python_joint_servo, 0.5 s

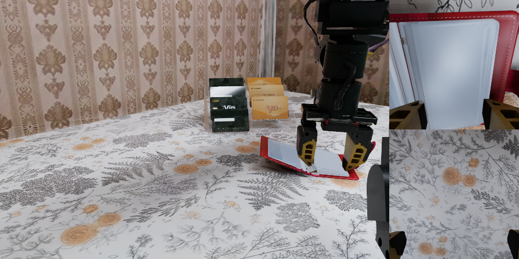R joints 16 81 72 -69 -1 -4, 266 -226 171, 18 7 -98, 34 -94 -1, 92. L joints -54 109 67 -47 -1 2, 199 37 18, 3 -1 -100, -83 -55 -2, 49. Camera -8 536 228, 69 -65 -30, -69 -73 0
right.servo_j([0.281, 1.421, 1.251, -1.204, -0.024, -0.065])
right.gripper.move(0.092)
left.servo_j([-0.945, 1.899, 1.172, -0.815, -0.022, 0.039])
left.gripper.move(0.049)

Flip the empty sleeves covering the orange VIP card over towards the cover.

right.gripper.move(0.091)
left.servo_j([-0.965, 1.885, 1.141, -0.839, -0.010, 0.071])
left.gripper.move(0.047)
